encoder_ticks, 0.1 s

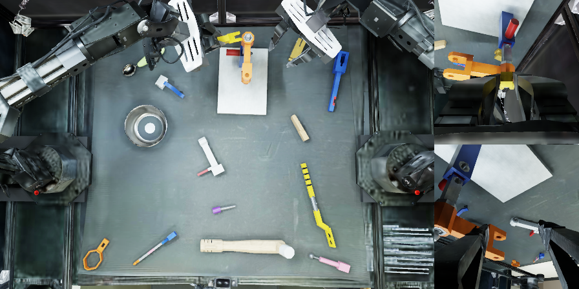R joints -52 7 5 27 74 75, 259 -138 189, -19 39 -90, -70 -70 -15, 46. L joints 37 12 -3 -16 46 -152, 285 5 213, 17 -57 -80, 96 27 1, 13. Camera 1 -7 855, 8 2 -100, 0 -100 -2
1458,2127,2099,2353,2892,2907,46,2471,2182,2010,1860,2576,322,13

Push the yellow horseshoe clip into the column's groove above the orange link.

1458,2127,2099,2353,2892,2907,47,2476,2204,1969,1849,2597,363,0
